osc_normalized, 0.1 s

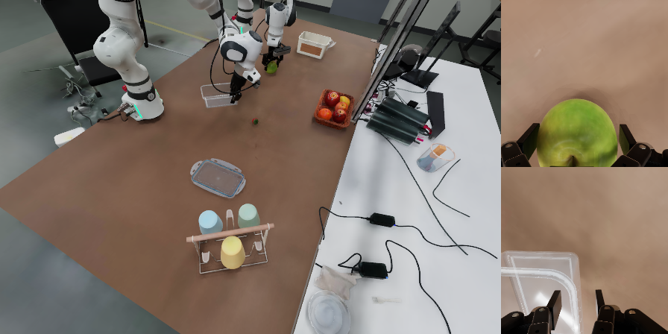R 335 -257 55, -30 -7 -95, 65 -75 -15, 42. L 383 193 30, 0 0 -100, -54 -84 0, 88. Camera 835 -1111 772, -22 55 -81, 89 45 6

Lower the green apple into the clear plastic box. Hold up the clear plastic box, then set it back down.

[0.002, -0.003, 0.000, 0.000, 0.000, 0.000, 0.05, 0.003, 0.001, -0.001, 0.000, 0.000, 0.000, -1.00]
